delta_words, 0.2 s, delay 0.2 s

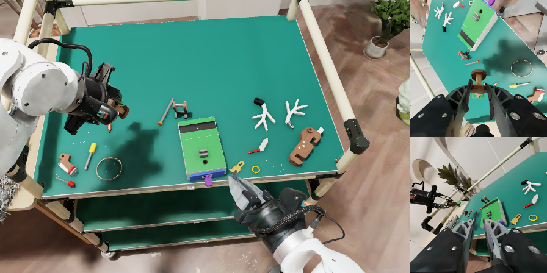R 64 603 260, -53 23 82, 71 65 28, 20. L -196 563 412, 22 88 43, -53 48 -70, 28. Camera 746, 1 86 51, 100 -1 0

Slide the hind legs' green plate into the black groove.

R left 6 up 16 away 8 tipaway 5 cw 3 tipright 8 open 1 L right 48 up 7 near 10 tipnear 3 ccw 3 tipright 11 close 28
